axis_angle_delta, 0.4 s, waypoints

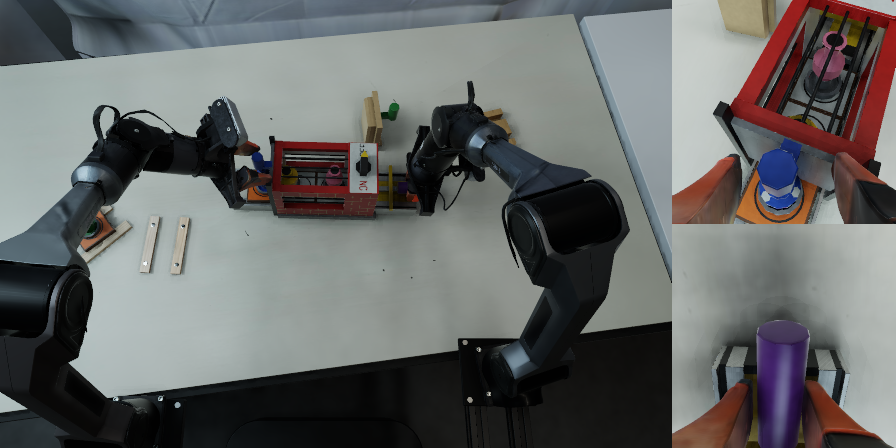R 341 -216 47, 1 11 -99, -99 16 0, 22. L 379 62 136, 15 -69 -71, -97 -23 2, 48. Camera 6 -2 869, 32 -7 -94, -14 -99 2

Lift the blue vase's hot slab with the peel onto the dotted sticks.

right position: 0.0 0.0 0.0; gripper: 1.1
left position: 0.4 0.2 0.7; rotation: 0.32 -0.95 0.04 0.9; gripper: 4.8
